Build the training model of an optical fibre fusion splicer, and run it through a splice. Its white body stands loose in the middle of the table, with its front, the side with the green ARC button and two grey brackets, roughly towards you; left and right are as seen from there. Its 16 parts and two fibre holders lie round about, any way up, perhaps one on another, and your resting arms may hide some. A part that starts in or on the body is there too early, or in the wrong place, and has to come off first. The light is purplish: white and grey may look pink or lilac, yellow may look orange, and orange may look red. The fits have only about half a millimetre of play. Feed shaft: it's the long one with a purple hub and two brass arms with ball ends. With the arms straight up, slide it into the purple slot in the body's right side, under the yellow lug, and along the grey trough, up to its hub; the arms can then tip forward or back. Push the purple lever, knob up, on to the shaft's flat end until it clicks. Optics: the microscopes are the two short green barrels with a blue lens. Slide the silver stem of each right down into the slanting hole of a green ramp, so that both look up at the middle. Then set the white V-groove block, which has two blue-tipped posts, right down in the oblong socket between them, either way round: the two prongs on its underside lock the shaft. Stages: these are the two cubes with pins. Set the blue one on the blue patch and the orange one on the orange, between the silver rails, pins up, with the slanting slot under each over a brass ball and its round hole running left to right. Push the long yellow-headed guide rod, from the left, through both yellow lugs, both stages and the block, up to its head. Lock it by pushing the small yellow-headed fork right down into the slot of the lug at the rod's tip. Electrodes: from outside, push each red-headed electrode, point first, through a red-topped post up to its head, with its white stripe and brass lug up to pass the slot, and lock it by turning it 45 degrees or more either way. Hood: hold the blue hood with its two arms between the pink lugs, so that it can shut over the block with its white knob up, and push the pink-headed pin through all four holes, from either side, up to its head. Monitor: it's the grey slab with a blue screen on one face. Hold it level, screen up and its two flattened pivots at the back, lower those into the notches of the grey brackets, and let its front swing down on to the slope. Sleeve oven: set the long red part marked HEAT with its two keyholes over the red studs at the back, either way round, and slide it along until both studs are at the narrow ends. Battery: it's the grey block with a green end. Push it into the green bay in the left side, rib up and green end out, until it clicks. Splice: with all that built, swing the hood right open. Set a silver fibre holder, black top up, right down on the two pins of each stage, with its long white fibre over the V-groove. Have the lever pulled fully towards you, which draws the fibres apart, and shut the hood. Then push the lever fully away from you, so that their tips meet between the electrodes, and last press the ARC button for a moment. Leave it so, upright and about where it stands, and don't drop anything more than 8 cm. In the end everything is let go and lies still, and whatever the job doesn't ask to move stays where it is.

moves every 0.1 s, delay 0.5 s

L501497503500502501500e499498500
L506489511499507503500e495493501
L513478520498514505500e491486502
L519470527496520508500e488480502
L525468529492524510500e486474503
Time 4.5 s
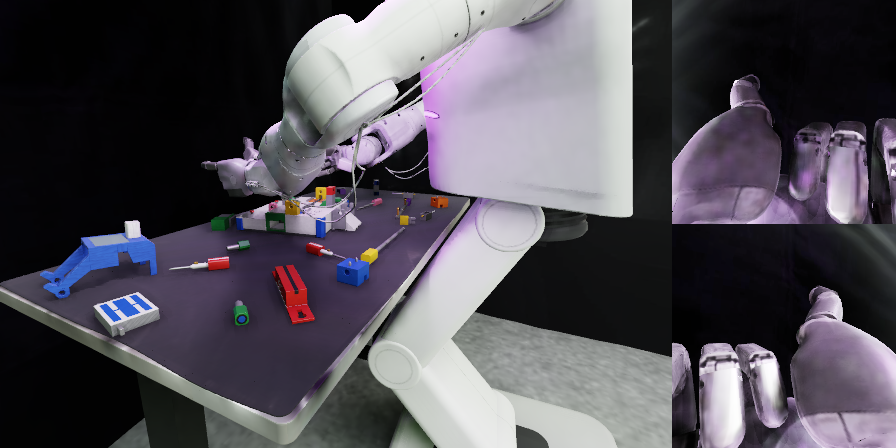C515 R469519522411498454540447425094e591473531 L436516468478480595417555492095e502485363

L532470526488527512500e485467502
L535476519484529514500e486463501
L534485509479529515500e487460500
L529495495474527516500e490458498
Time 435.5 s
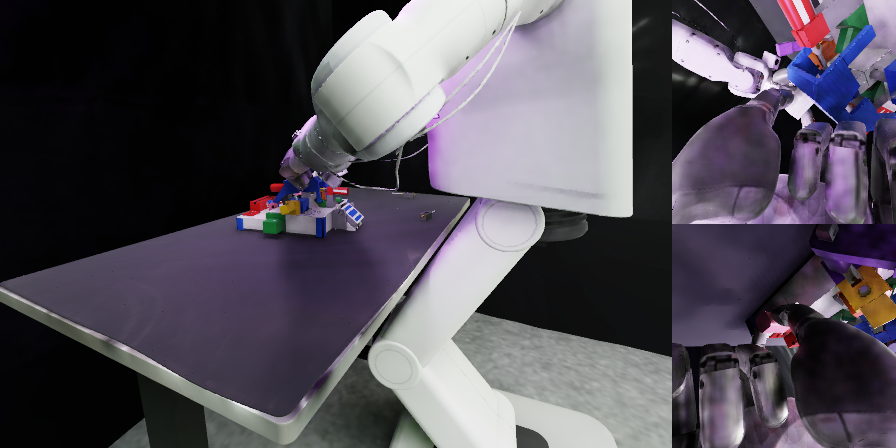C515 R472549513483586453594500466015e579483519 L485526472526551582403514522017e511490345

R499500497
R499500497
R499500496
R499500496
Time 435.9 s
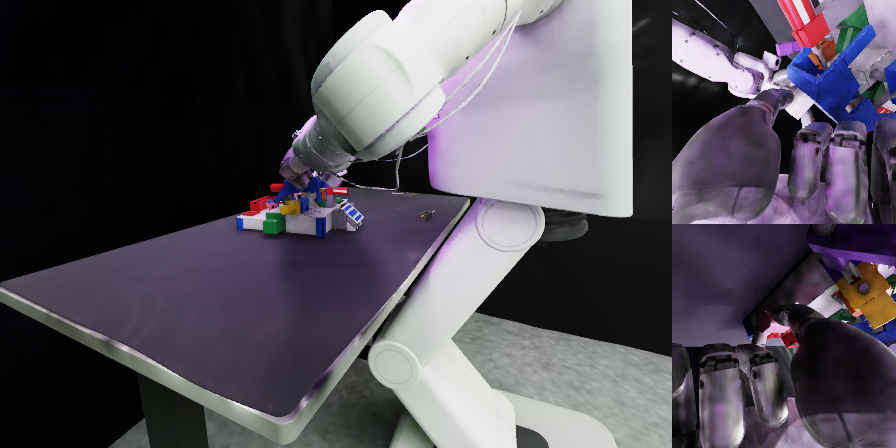C515 R472549512483586453594500466015e579484519 L485526472526551582403514522017e511490345

R499500497
R499500497
R499500497
R499500497
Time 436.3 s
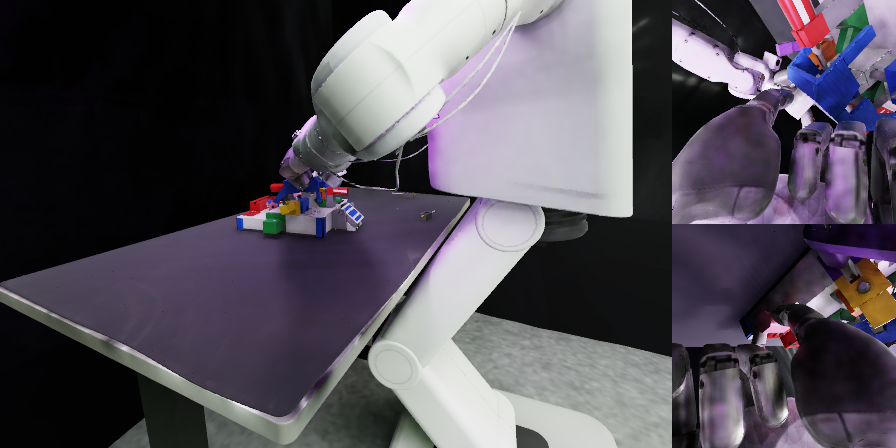C515 R472549510483586453594500466015e579484519 L485526472526551582403514522017e511490345

R500500498
hold
hold
hold
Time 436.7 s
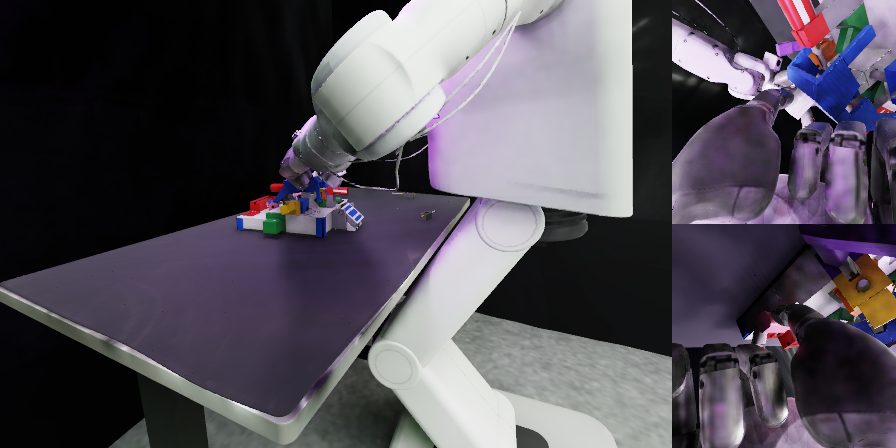C515 R471549509483586453594500466015e579484519 L485526472526551582403514522017e511490345

R500500500500500501521
R500500500500500501521
R500500500500500500515
hold
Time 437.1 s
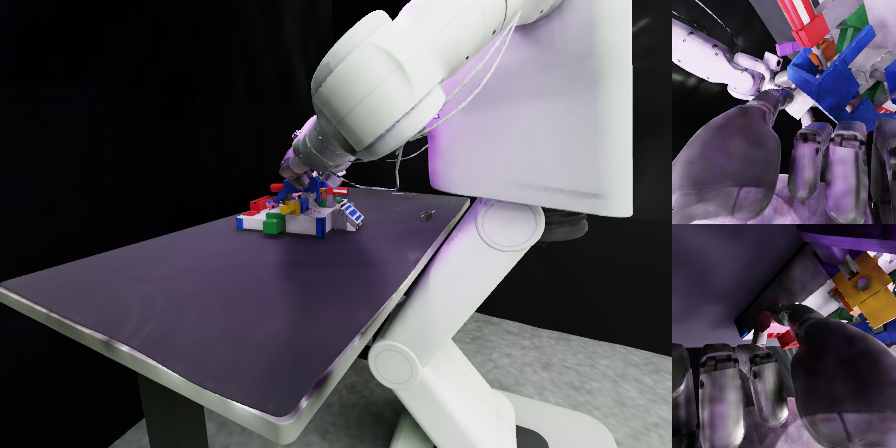C515 R471549509483586453594500466015e579484519 L485526472526551582403514522017e511490345

hold
hold
hold
R500495501
R501490502
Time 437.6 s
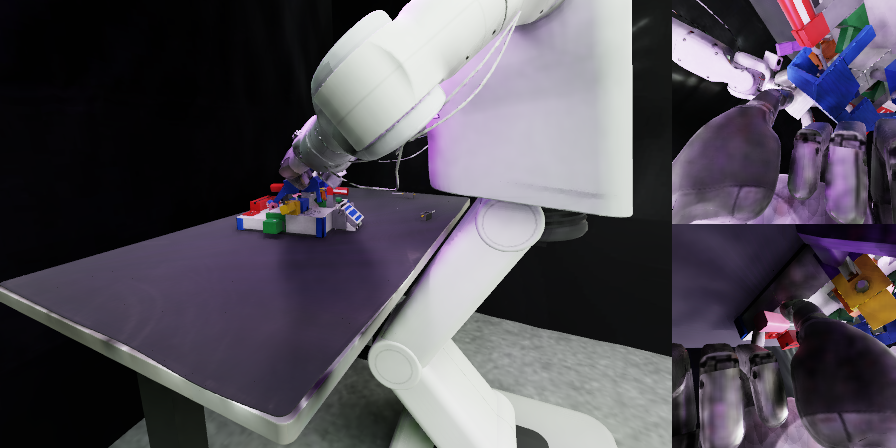C515 R471549509483586453594501466032e579484519 L485526472526551582403513522017e511490345

R502488504
R502487505
R501490504
R501490504
R501487504
R501486504
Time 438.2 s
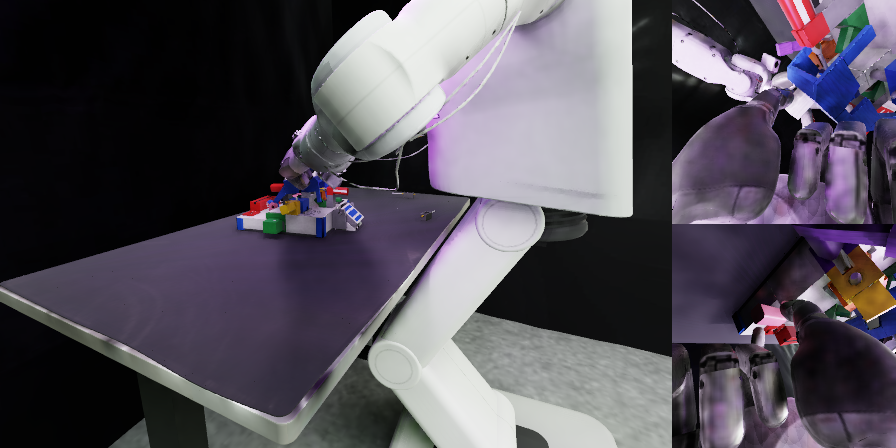C515 R472546509482586452594501467032e581483520 L485526472526551582403513522017e511490345

R501491503
R501496502
hold
hold
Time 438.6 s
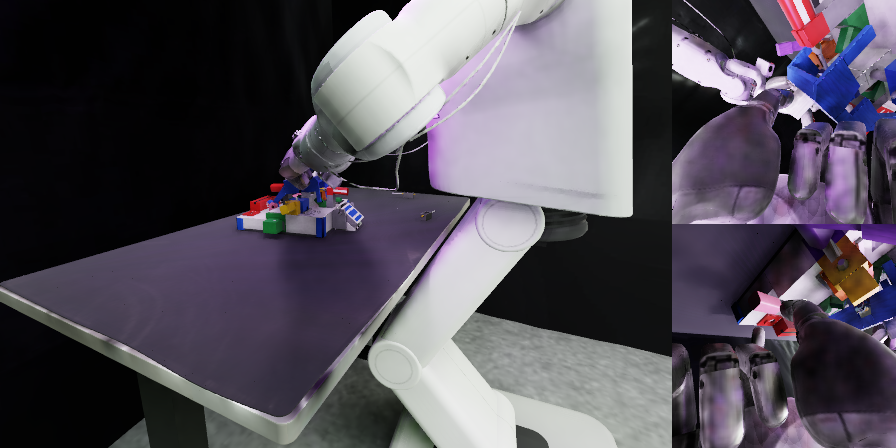C515 R472541510482586452594501467032e582482522 L485526472526551582403513522017e511490345

hold
hold
hold
hold
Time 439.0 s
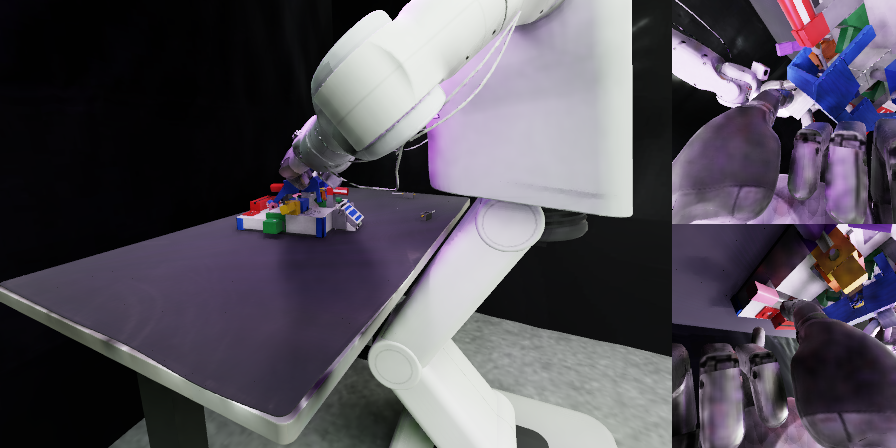C515 R472538511482586453594501467032e583481524 L485526472526551582403513522017e511490345

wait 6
R499502501499503497500e498500499
R498508505497510490500e493499497
R500514506494517482500e488497495
R506517504494519477500e485496493
R512516500495516475500e485495493
R514512497496512478500e486495493
R510506497498506486500e492497496
R504502498499502495500e496499498
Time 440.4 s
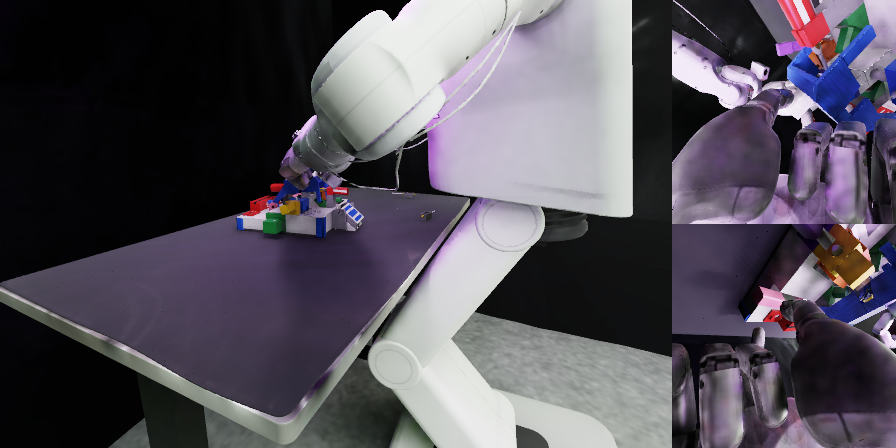C515 R472542513488586450587485453032e580480522 L485526472526551582403513522017e511490345

hold
hold
hold
hold
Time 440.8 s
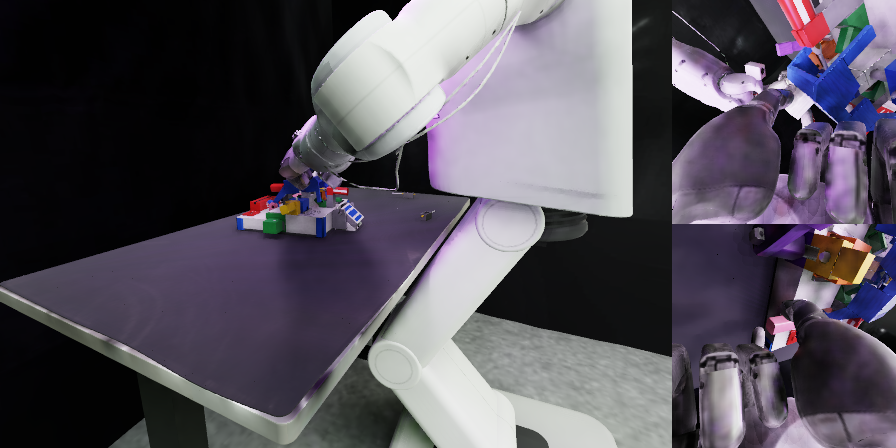C515 R478547513505584446568457440032e576478520 L485526472526551582403513522017e511490345

R498500496
R497500491
R497500489
R497500491
R498500494
R498500492
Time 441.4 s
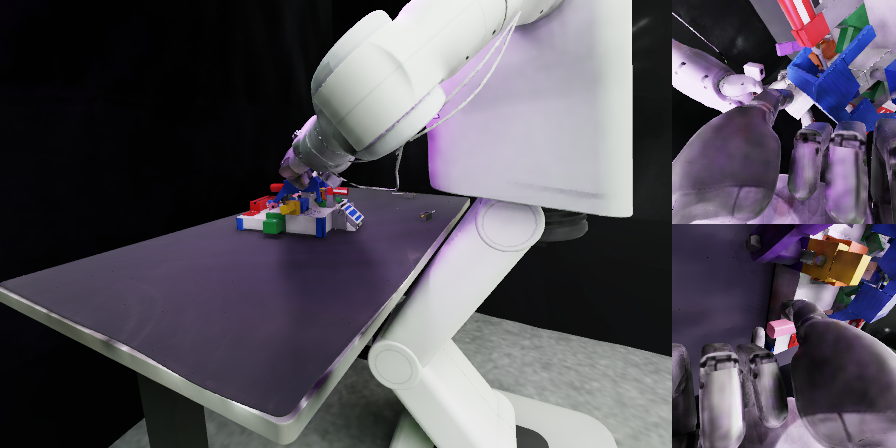C515 R477548513506584446567457440032e575478520 L485526472526551582403513522017e511490345

R498500493
R497499491
R497499490
R497499489
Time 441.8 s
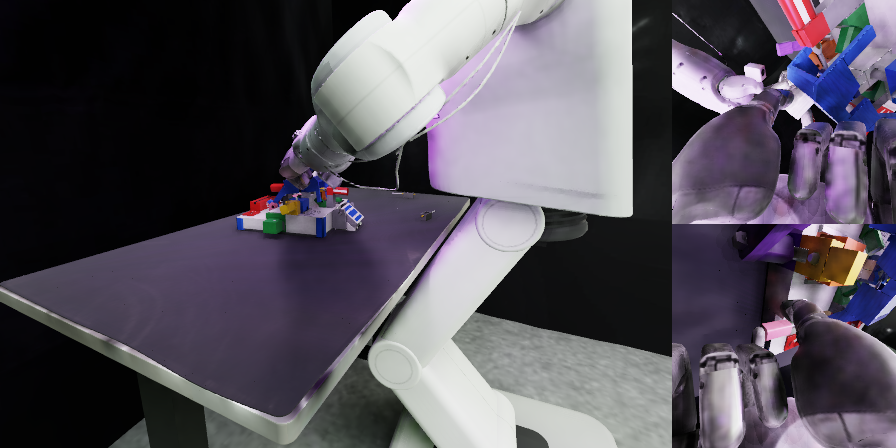C515 R476548509506584446567457440032e574479519 L485526472526551582403513522017e511490345

R497498487
R497498486498498501500
R497498486497498501500
R497498487497498501500
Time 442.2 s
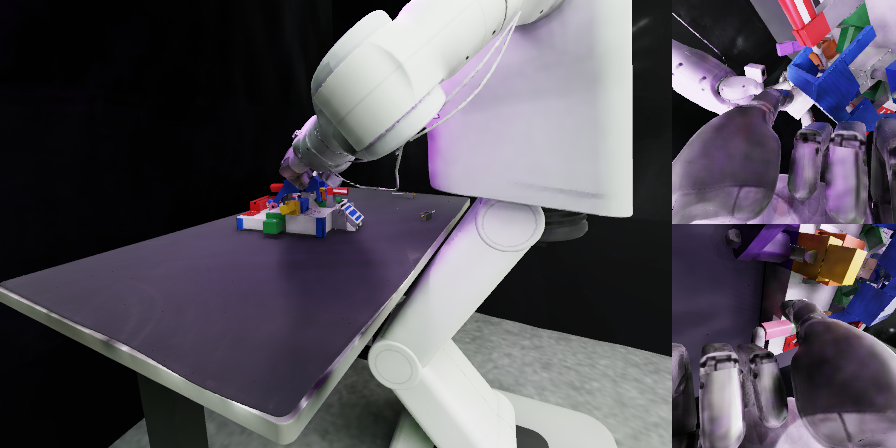C515 R476548509505585448566458438032e574479518 L485525472526551582403513522017e511490345

R497498487497498501500
R497498486497498501500
R497498485497498501500
R497498485497498500500
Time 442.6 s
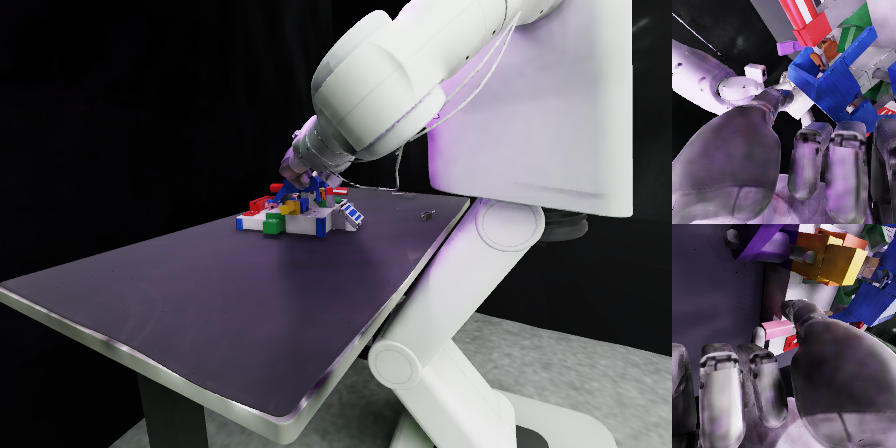C515 R476548508505586449566458437032e574479518 L485525472526551582403513522017e511490345

R497497485497498500500
R498495485496498501500
R498495485496498501500
R498495486496498501500
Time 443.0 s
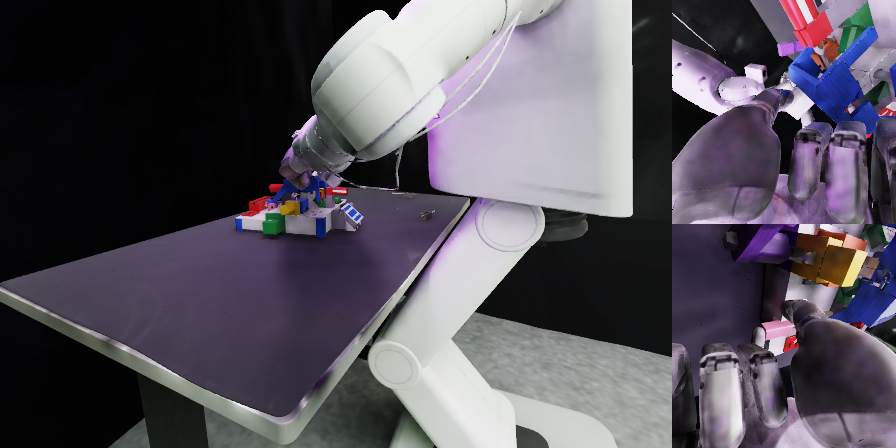C515 R475548508505586449566459437032e573480518 L485525472526551582403513522017e511490345

R497496486496498501500
R497497485496498501500
R499499495
R500499497
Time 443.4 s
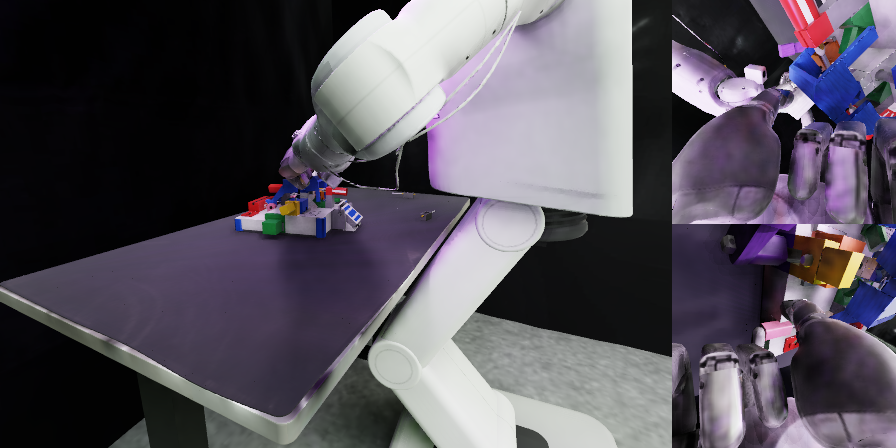C515 R475548507505586449566458437032e573480517 L485525472525551582403513522017e511490345

R500499498
R500500498
R500500498
R499499498
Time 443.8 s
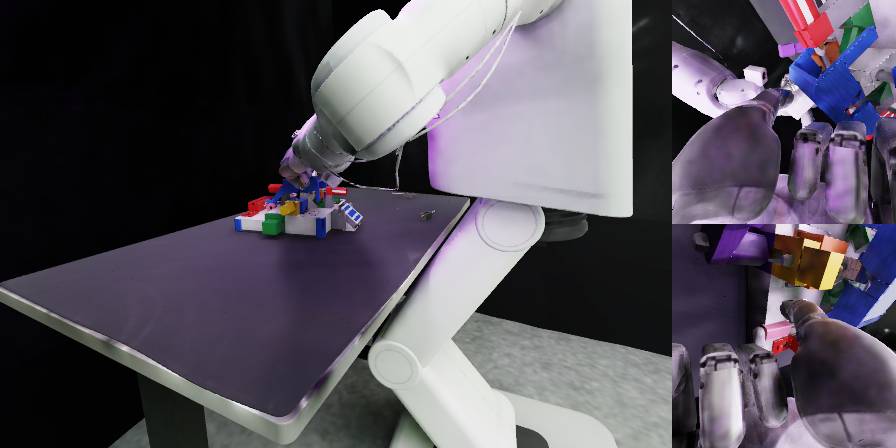C515 R474547503506584446567457440032e573480517 L485526472525551582403513522017e511490345

R499499498
R500500498
hold
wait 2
R497499497500499500500 L500501500
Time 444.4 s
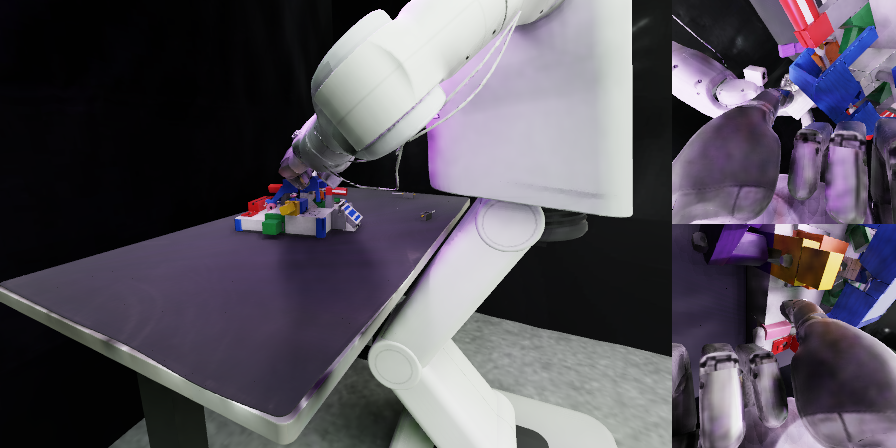C515 R474547502506584446567457440032e572480517 L485526472525551582403513522017e511490345

R495499494500498500500
R494500494501498500500
R496499495
R499500501
R500502505
R501503506
R501503506
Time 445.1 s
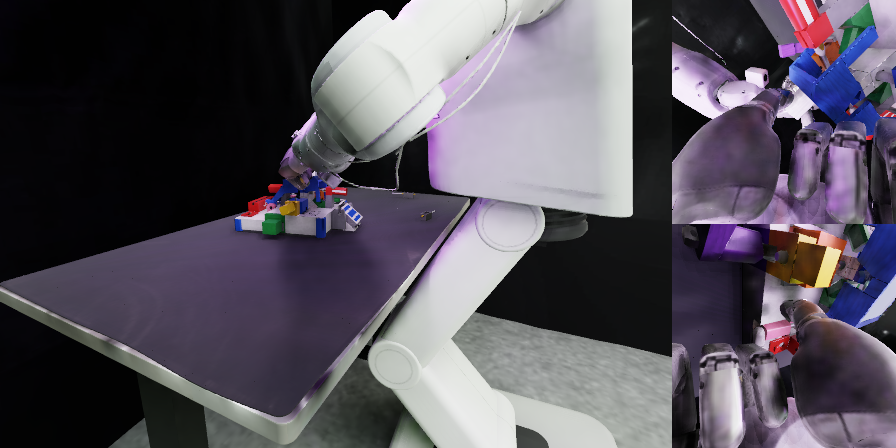C515 R473547500507584446569457442032e571480516 L485526472526551582403513522017e511490345

R500501505
R500499502
hold
R500499502
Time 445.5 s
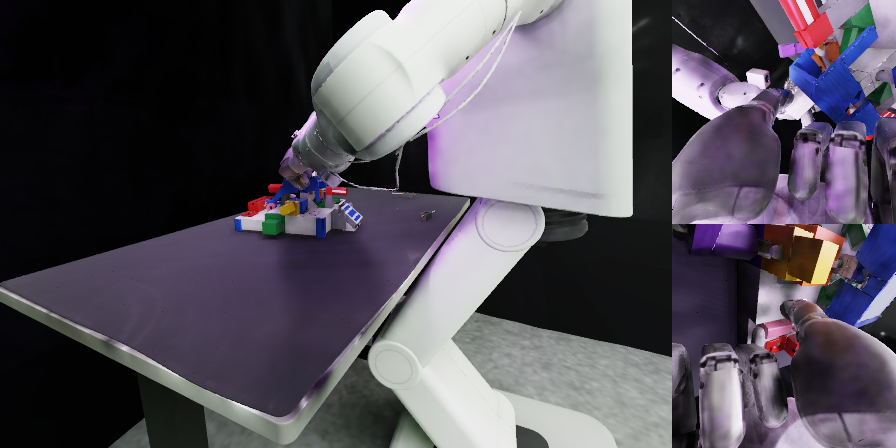C515 R472547500507584446569457442032e570479515 L485526472526551582403513522017e511490345

R499500500
R499500499
R499500499
R499500500
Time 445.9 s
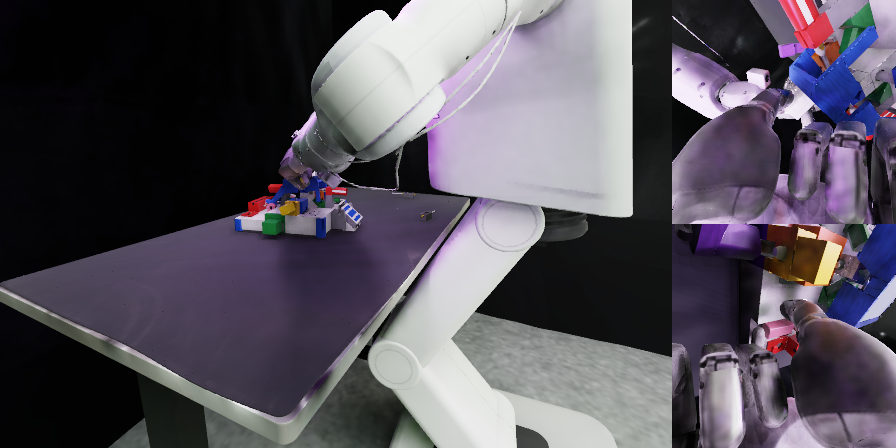C515 R473547500507584446569457442032e570479515 L485526472526551582403513522017e511490345

R499500499
R499500498
R499500498
R499500497
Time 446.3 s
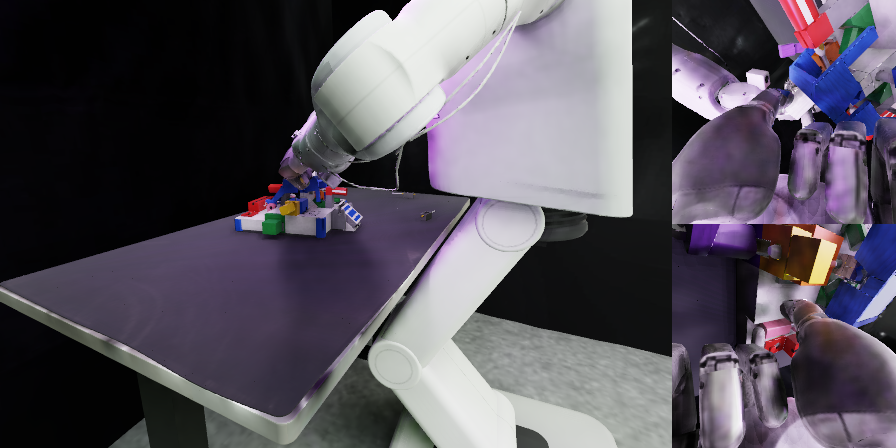C515 R472547500507584446569457442032e570479515 L485526472526551582403513522017e511490345

R499500497
R498499496
R498499495
R498499494
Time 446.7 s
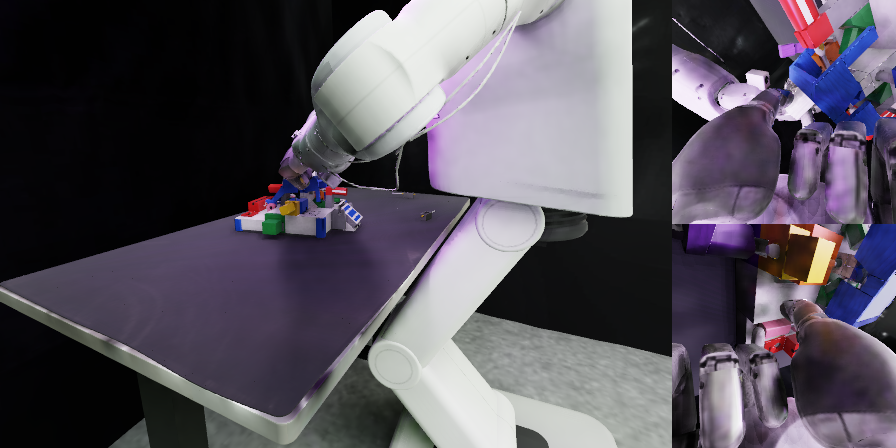C515 R472547499507584447569457441032e570479515 L485526472526551582403513522017e511490345

R498498494
R498498494
R498499494
R498499494
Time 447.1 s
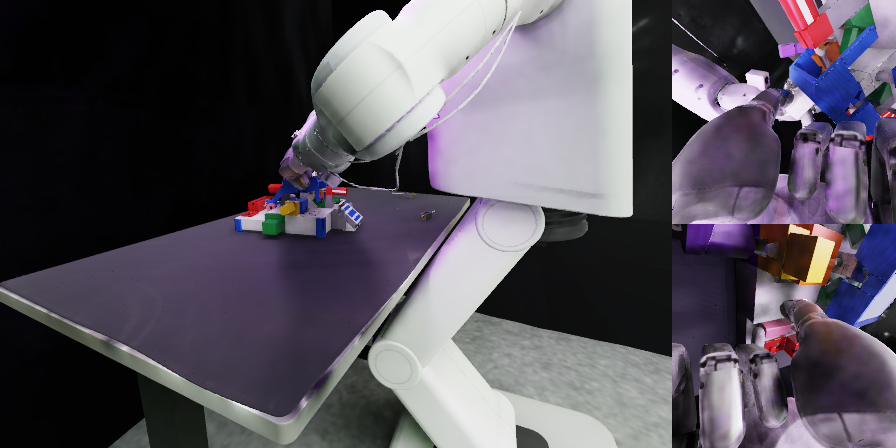C515 R472547499507585447568457441032e570480515 L485526472526551582403513522017e511490345

R498498494
R498498494
R498498494
R498498494
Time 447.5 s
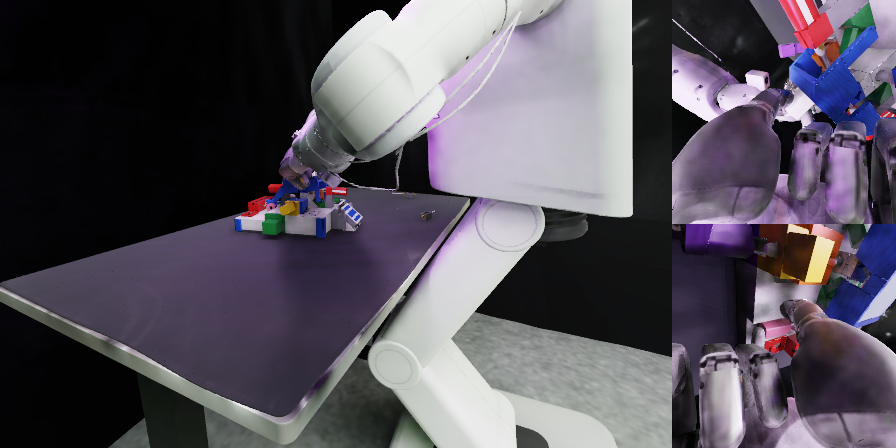C515 R472547499507585448568457440032e570480515 L485526472526551582403513522017e511490345

R498499494
R498499494
R498498494
R498498494
R498498494
R498498494
R499499495
R499499497
R499499498498498501500
R500499498
R500499499
R500500500
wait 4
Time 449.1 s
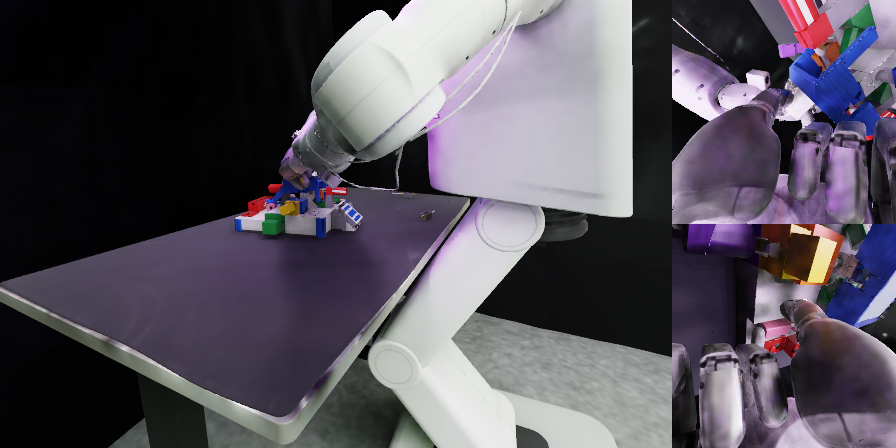C515 R472547499507584447569457442032e570479515 L485526472526551582403513522017e511490345

L500501500
L500502500
L499501500
hold
L499500500
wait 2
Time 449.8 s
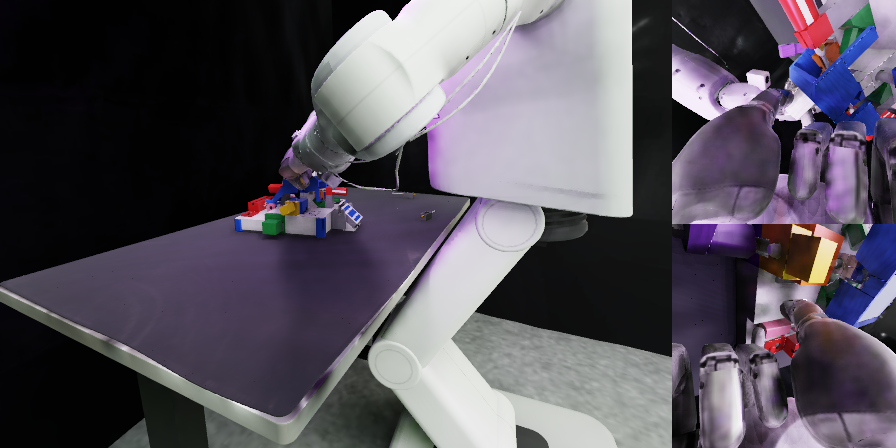C515 R472547500507584446569457442032e570479515 L485526472526550582403513522017e511490345

L500500500
hold
L500500500
L500501500
hold
L500501500
L499501500
hold
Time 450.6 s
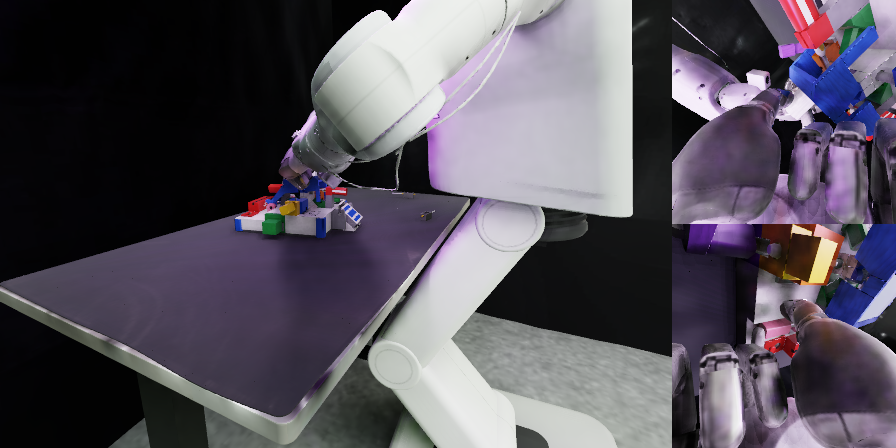C515 R472547500507584446569457442032e570479515 L485526472526551582403513522017e511490345

L500500500
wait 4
R499499498
R499499497
R499500497
R499500497
R499499497
R499499497
R499499497
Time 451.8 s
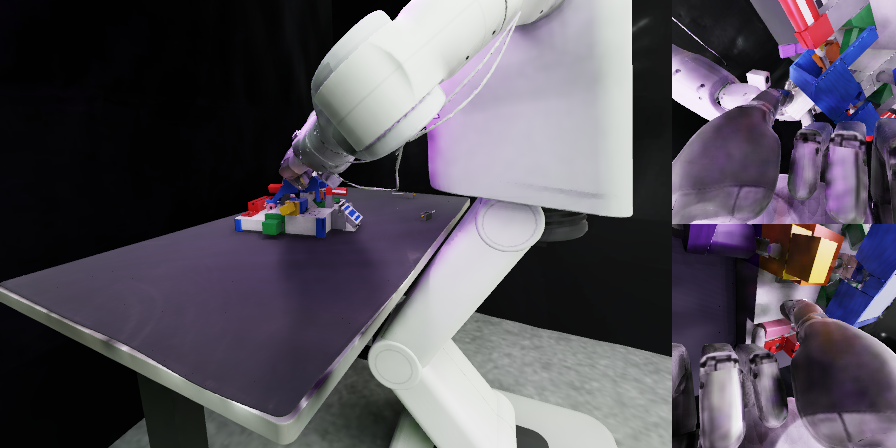C515 R472547499507584447569457442032e570479515 L485526472526550582403513522017e511490345

R499499497
R499500497
R499500497
R499499497
R499499497
R499499497
R499499497
R499499497
R499499497
R500499499
R500499500
R500499501
R500500501
R501500502
R501500503
R500500503
R500500503
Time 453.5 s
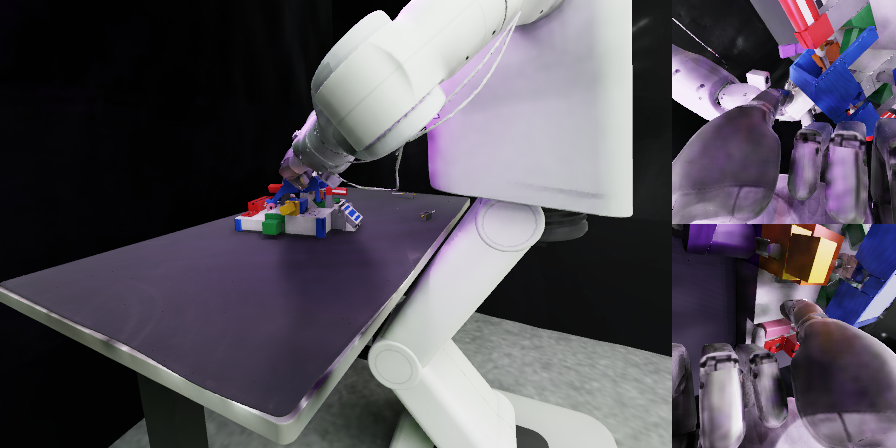C515 R472547500507584446569457442032e570479515 L485526472526550582403513522017e511490345

R500500502
R500500502
R500501502
R500501502
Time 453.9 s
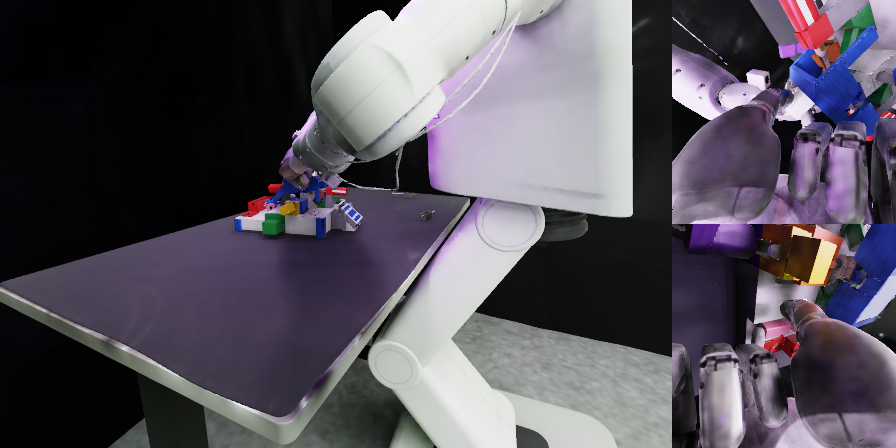C515 R472547500507584446570457443032e570479515 L485526472526550582403513522017e511490345

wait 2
L499501500
L499502500
hold
L498501500
L498500500
L499499499
hold
L500499499
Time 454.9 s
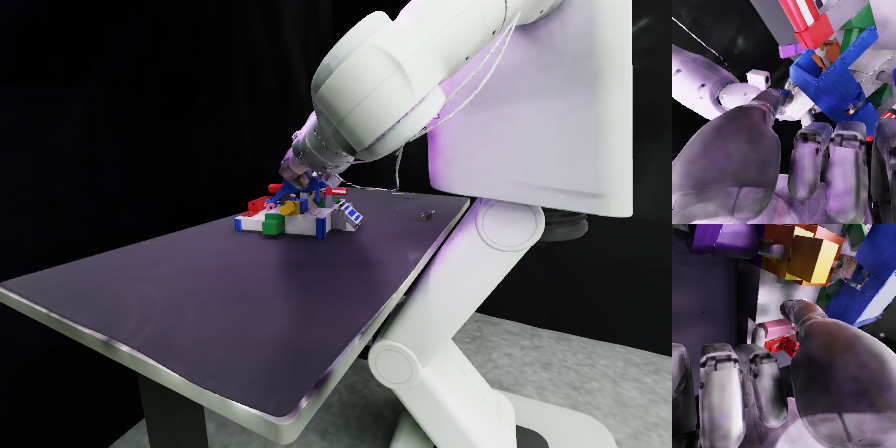C515 R472547500507584446569457442032e570479515 L485526472526550582403513522017e511490345

L501500499
hold
L501501500
L501502500
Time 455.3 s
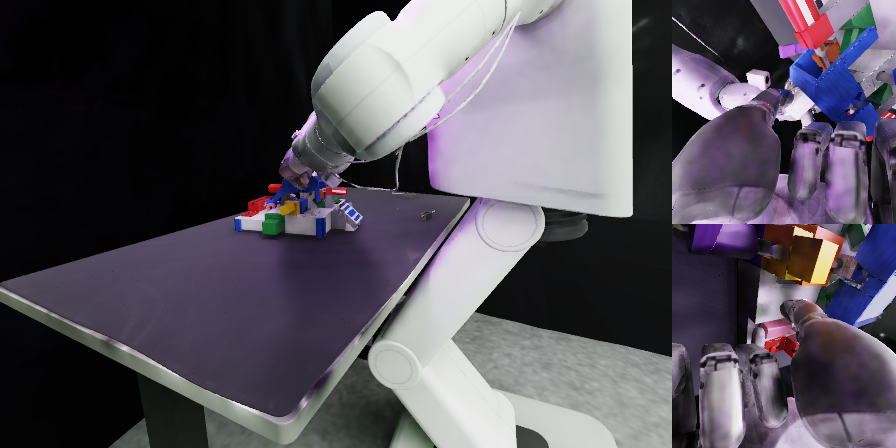C515 R472547500507584446569457442032e570479515 L485526472526551582403513522017e511490345

L500502500
L499502500
L499500500
hold
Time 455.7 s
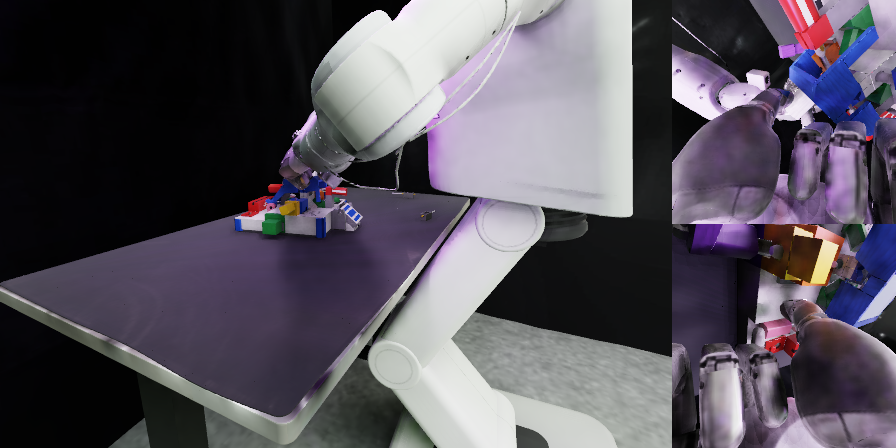C515 R472547500507584446569457442032e570479515 L485526472525551582403513522017e512490345

hold
hold
hold
hold
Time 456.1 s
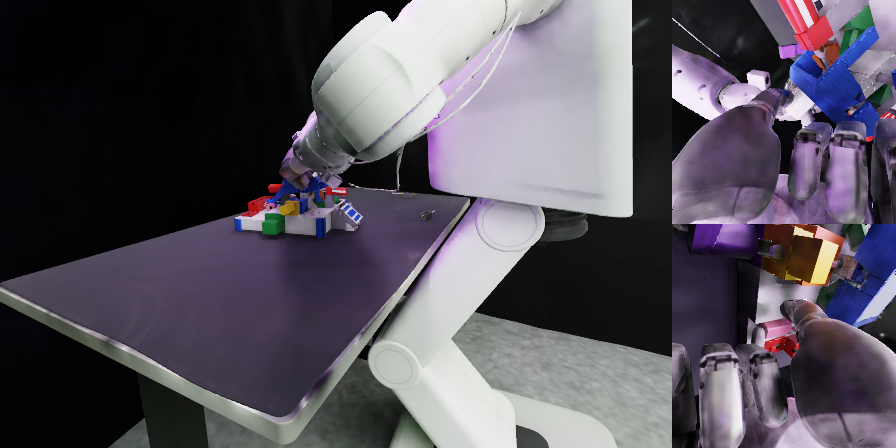C515 R472547500507584446569457442032e570479515 L485526472526550582403513522017e512490345

R500500499
R499500498
R499500498
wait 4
R500500501
R500500502
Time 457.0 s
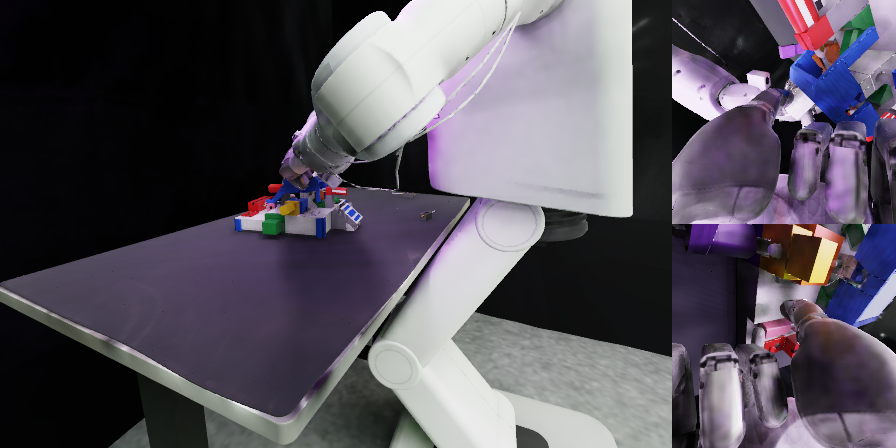C515 R472547500507584446569457442032e570479515 L485526472526550582403513522017e512490345

R501500502
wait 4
L499501500
L499502500
hold
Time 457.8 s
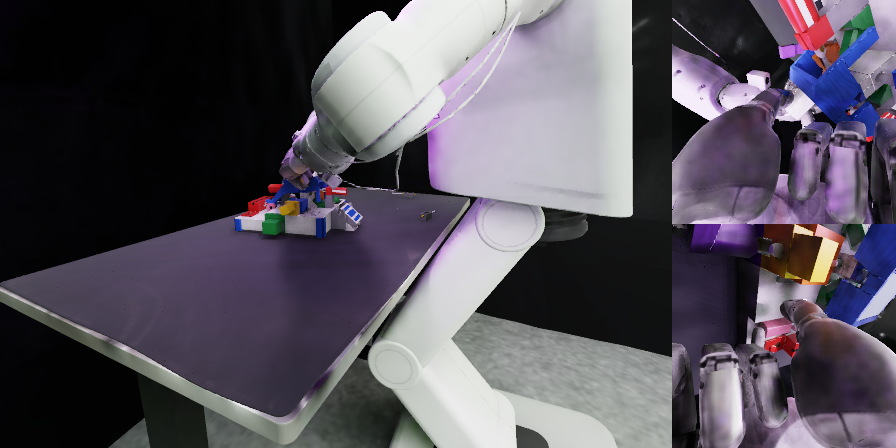C515 R472547500507584446570457442032e570479515 L485526472526550582403513522017e512490345

L498500500
L498499500
L498499500
L499499499
L501498499
L501499499
L502500499
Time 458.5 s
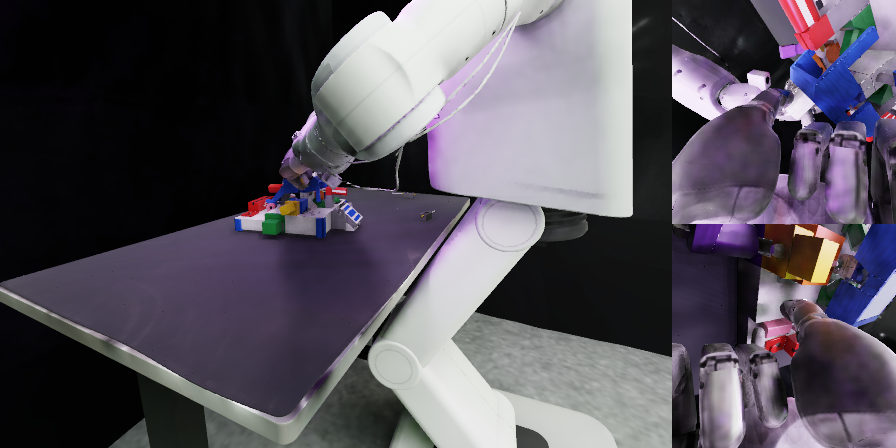C515 R472547500507584446570457442032e570479515 L485526472526550582403514522017e511490346

L502501500
L501502500
L500502501
L499502501
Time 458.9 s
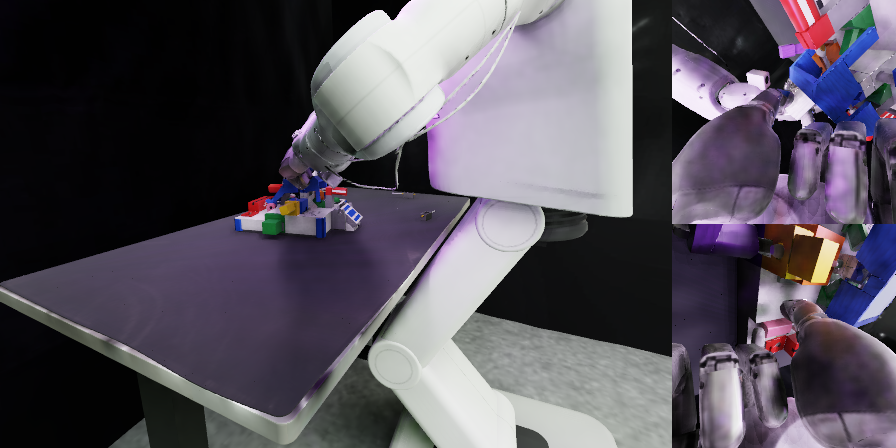C515 R472547500507584446570457442032e570479515 L485526472526551582403514522017e511490345

L499500500
L499499500
hold
hold
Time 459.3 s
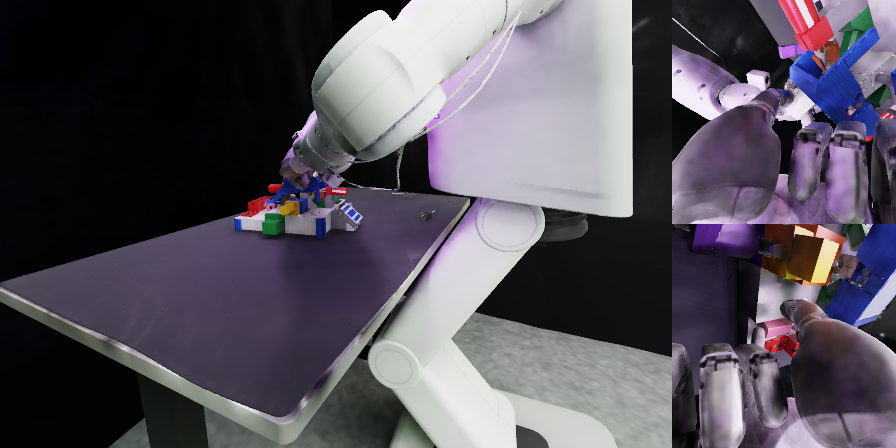C515 R472547500507584446570457442032e570479515 L485526472526550582403514522016e512490345

hold
hold
R499500499
R499500498
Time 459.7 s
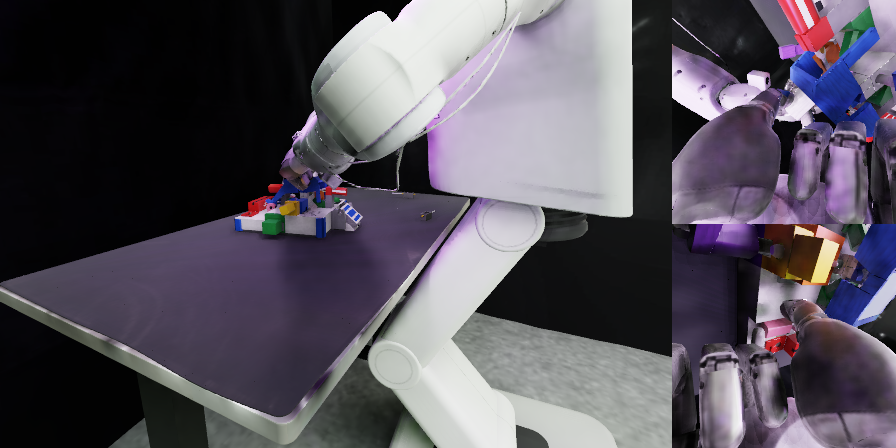C515 R472547500507584446570457442032e570479515 L485526472526550582403514522016e512490345

R499499497
hold
hold
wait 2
R500500501 L499500499501499500490
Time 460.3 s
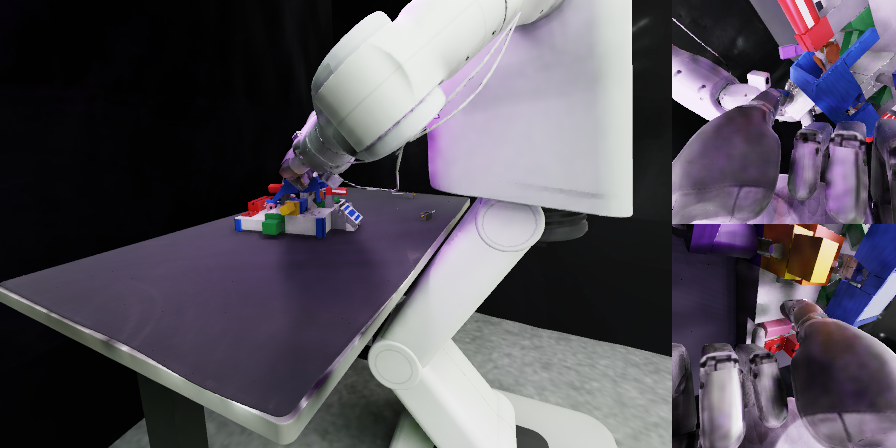C515 R472547500507584446570457442032e570479515 L485526472526550582403514522016e512490345

R500500502 L498500498502498500490
R500500502 L498499498
L497499498502499500490
L497500498502499499490
L497500498502498499490
L497499498503498500490
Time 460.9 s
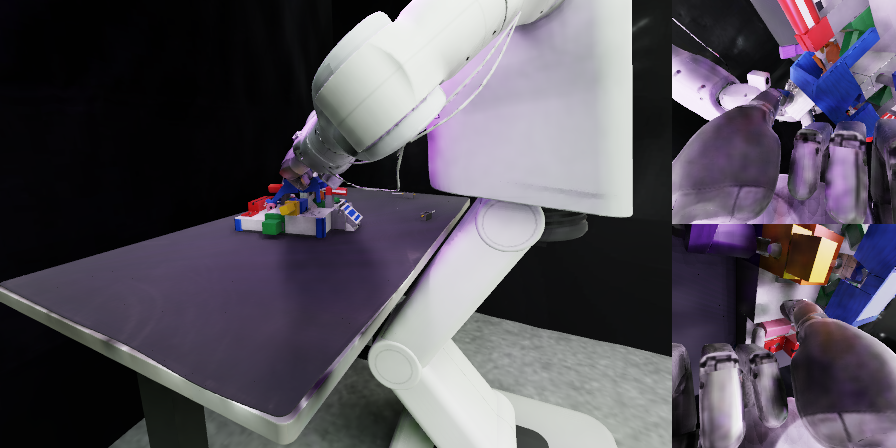C515 R472547500507584446569457442032e570479515 L485526472525549583403514521016e512490345

L498499498
L498499499
L498498500
L498498500
